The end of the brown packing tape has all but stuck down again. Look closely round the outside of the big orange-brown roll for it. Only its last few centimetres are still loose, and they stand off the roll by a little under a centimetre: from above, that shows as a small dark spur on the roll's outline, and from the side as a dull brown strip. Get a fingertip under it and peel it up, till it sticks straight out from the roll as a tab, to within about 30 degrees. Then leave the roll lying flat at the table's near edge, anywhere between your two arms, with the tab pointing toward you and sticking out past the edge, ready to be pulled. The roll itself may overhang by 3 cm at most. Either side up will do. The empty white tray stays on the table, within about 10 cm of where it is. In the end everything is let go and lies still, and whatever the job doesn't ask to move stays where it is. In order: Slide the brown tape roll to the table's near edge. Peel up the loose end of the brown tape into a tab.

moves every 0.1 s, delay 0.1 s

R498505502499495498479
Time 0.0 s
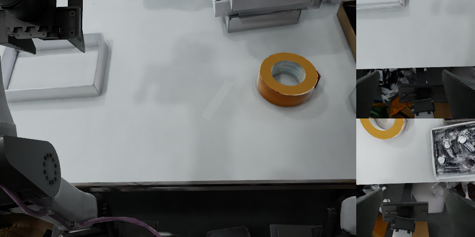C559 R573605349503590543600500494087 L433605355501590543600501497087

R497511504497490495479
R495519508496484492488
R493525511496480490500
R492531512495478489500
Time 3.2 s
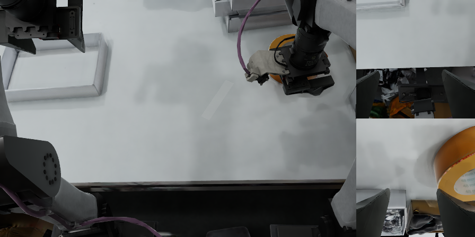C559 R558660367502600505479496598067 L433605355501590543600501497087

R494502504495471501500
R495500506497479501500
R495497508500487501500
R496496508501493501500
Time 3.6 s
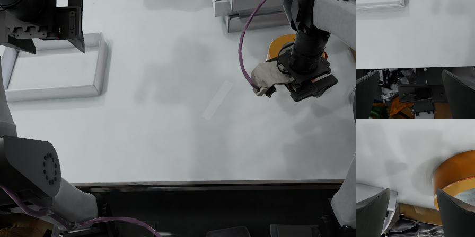C559 R557662366503600499457502590067 L433605355501590543600501497087

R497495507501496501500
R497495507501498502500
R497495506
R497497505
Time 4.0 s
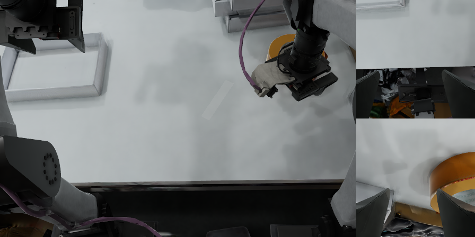C559 R557662367502600499453502588067 L433605355501590543600501497087

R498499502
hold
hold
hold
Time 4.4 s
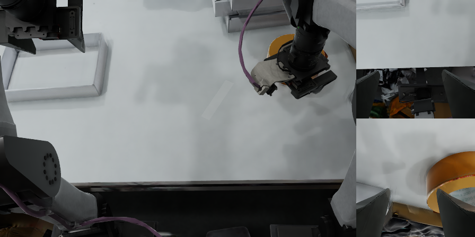C559 R556661367501600499452501588067 L433605355501590543600501497087

hold
R503499507500501499500
R507499514500503499500
R510499522501504499500
R512499523500505499500
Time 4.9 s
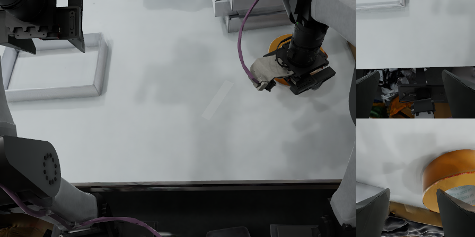C559 R556661371501600499453501588067 L433605355501590543600501497087

R513499520500505499500
R510499513500504499500
R508499510501504499500
R508499510501504499500
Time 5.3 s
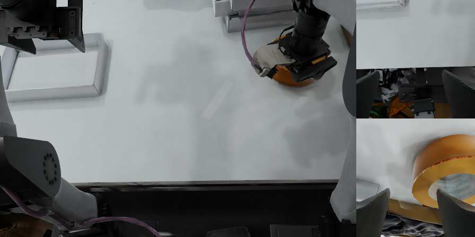C559 R559661377501600499456501590067 L433605355501590543600501497087

R508499510500504499500
R508500508500504499500
R508500507500504499500
R507500507500504499500
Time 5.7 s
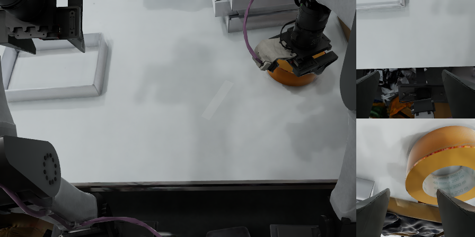C559 R560661381501600499457501590067 L433605355501590543600501497087

R508500507500504499500
R507500505500504499500
R506500502500504499500
R504500501500503499500
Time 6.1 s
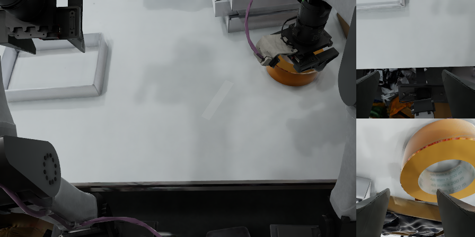C559 R561660383501600500458501591067 L433605355501590543600501497087

R504501500
R504501499
R504501499
R504501499
R503501499
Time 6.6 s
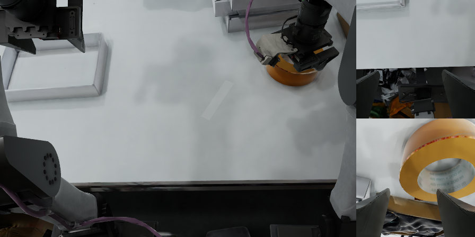C559 R561660383501600500459501591067 L433605355501590543600501497087

R503501499
R502501500
hold
hold
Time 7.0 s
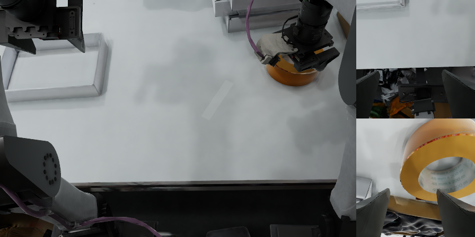C559 R562661383501600499461501592067 L433605355501590543600501497087

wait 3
R501502500
R501505500
R500507499
R500510498
R500513497
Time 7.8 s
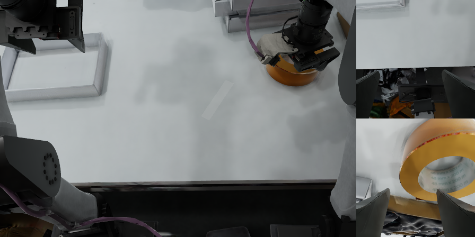C559 R562661383501600500461500592067 L433605355501590543600501497087

R501514495
R501515495
R501516495
R500515495
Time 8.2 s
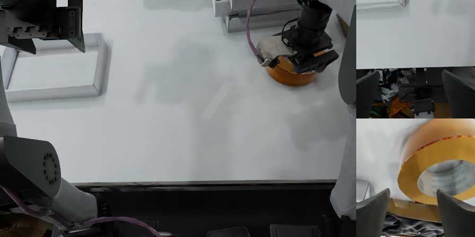C559 R562663384501600501461500592067 L433605355501590543600501497087

R500515494
R500515494
R501515495
R501515495
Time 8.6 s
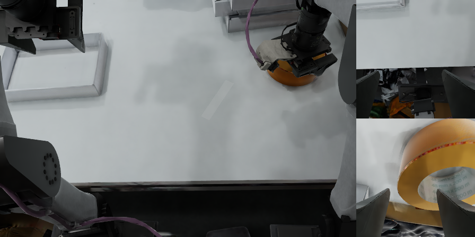C559 R562666383501600500461500592067 L433605355501590543600501497087

R501516495
R500515494
R500515494
R500515494
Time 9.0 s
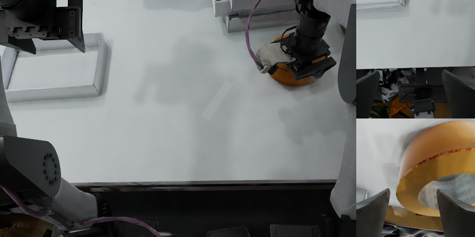C559 R563669383501600500461500592067 L433605355501590543600501497087

R500515494
R500512494
R500509495
R500508495
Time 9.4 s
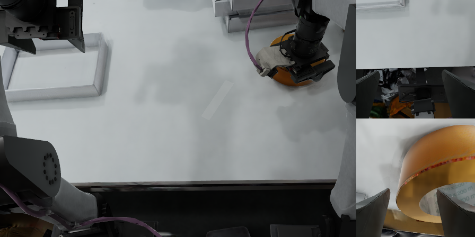C559 R563671383501600500461500592067 L433605355501590543600501497087

R500507495
R500507495
R500507495
R500505496
R500503498
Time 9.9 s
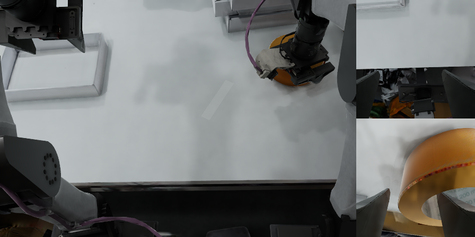C559 R563672382501600499461501592067 L433605355501590543600501497087

hold
hold
hold
hold
R500500500500500500460
